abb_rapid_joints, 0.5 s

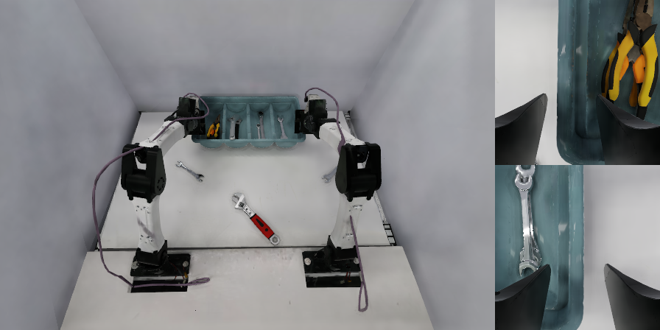R joints 4 121 92 -13 3 3, 557 -273 97, 76 0 -66, 0 -100 0, 61. L joints -11 124 99 -21 -10 -7, 556 226 91, 71 4 -70, 3 -100 -4, 56. Camera -109 9 852, 53 -2 -85, -2 -100 1
T_ROB_R: MoveAbsJ [4.3,120.5,92.1,-12.9,3.3,2.8], vmax, fine, tool0;
T_ROB_R: g_MoveTo 60.9;
T_ROB_L: MoveAbsJ [-10.9,124.3,99.4,-20.6,-10.3,-7.0], vmax, fine, tool0;
T_ROB_L: g_MoveTo 56.3;

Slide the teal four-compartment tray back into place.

T_ROB_R: MoveAbsJ [4.3,120.5,91.8,-13.2,3.3,2.7], vmax, fine, tool0;
T_ROB_R: g_MoveTo 60.5;
T_ROB_L: MoveAbsJ [-10.3,122.2,95.1,-15.3,-8.0,-6.3], vmax, fine, tool0;
T_ROB_L: g_MoveTo 56.1;
